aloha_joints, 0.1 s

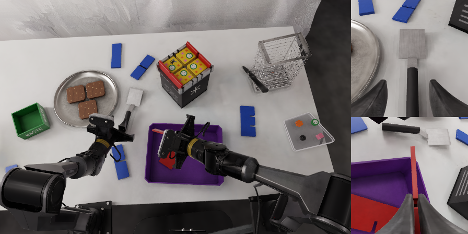R joints 60 86 -47 -44 13 18, 239 20 157, 51 51 -69, 86 -30 42, 5. L joints -6 94 -16 6 -42 -4, 328 215 84, 81 -22 -54, -26 -97 0, 44. Camera -2 0 906, 38 1 -93, -4 -100 -2
[-0.111, 1.638, -0.271, 0.098, -0.725, -0.062, 0.45, 1.050, 1.496, -0.819, -0.764, 0.235, 0.313, 0.05]

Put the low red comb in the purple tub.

[-0.111, 1.638, -0.271, 0.098, -0.725, -0.062, 0.45, 0.999, 1.585, -0.742, -0.981, 0.062, 0.538, 0.00]
